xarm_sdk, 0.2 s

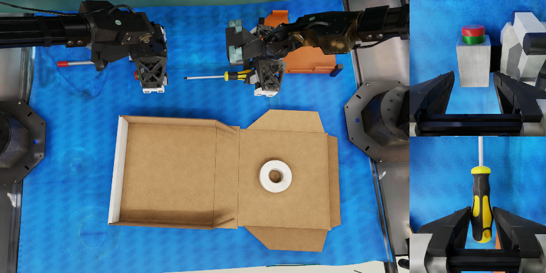R 127 -130 49, 2 36 -93, 100 -2 2, 25. L 153 88 30, 0 -1 -100, 100 -1 0, 44. Camera -170 -7 771, 20 -1 -98, -6 -100 0
right.set_servo_cartesian([127.1, -129.8, 48.5, 179.0, -20.9, 89.3])
right.set_gripper_position(347)
left.set_servo_cartesian([153.3, 88.5, 29.9, 179.9, 0.6, 89.4])
left.set_gripper_position(600)

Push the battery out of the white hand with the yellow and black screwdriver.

right.set_servo_cartesian([107.4, -166.1, 53.0, 179.2, -19.4, 89.2])
right.set_gripper_position(0)
left.set_servo_cartesian([154.2, 88.0, 32.1, 180.2, 0.8, 89.8])
left.set_gripper_position(616)
